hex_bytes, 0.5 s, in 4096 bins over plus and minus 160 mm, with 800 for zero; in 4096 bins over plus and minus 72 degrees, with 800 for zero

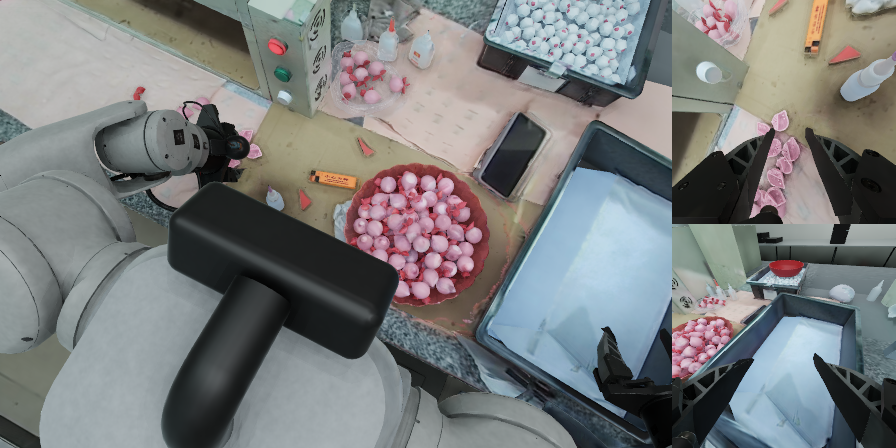R 413 691 18, 7 58 81, 99 4 -11, 82. L -169 819 333, 30 91 30, 4 30 -95, 44. Camera 875, 0 97 25, 100 0 0

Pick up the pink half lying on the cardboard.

8008008008008008000007E37E69227738717F6A39
